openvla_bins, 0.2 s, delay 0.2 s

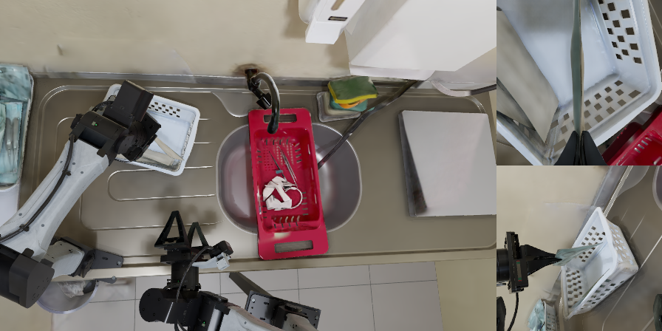R -137 127 767, -5 -91 40, 28 37 88, 97. L -238 -73 828, 6 -7 100, 65 -75 -9, 3. Camera 979, 18 -19 -97

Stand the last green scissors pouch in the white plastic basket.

131 129 126 128 127 129 255 126 125 130 128 124 112 0
